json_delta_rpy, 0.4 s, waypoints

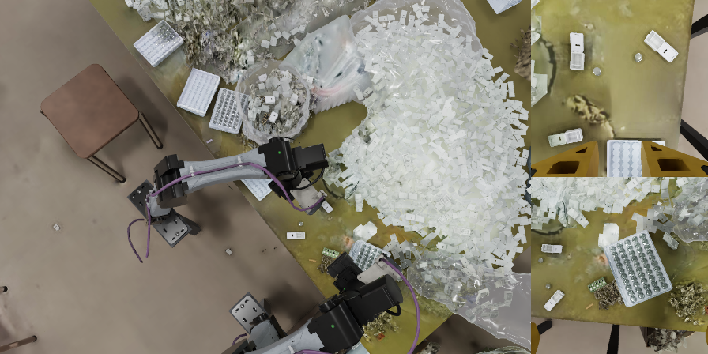R 276 -273 321, 51 1 -86, 1 -100 -1, 93. L 320 -21 183, 0 -34 -94, -100 0 0, 20. Camera 136 -95 1357, 13 14 -98, 73 -69 0

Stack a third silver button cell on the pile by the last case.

{"right": {"position": {"x": -0.1, "y": 0.1, "z": 0.1}}, "left": {"position": {"x": 1.6, "y": -1.4, "z": 0.5}, "rotation": {"roll": -0.1, "pitch": -0.1, "yaw": -0.6}, "grip": 0.21}}
